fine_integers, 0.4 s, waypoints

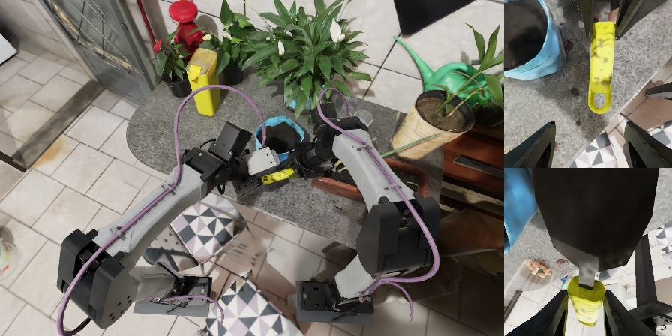R 326 -96 164, 3 42 -91, -92 -35 -19, 27. L 293 7 200, 32 -48 -82, -90 -41 -11, 53. Camera -15 14 832, 46 1 -89, 4 -100 1
32619,-9605,16415,-22925,15144,3018,2719,29301,710,19956,23213,-15438,8138,5254

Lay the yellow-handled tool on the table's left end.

32851,-8995,17236,-22965,14685,3012,1066,29095,22,19566,22772,-15668,8130,5162
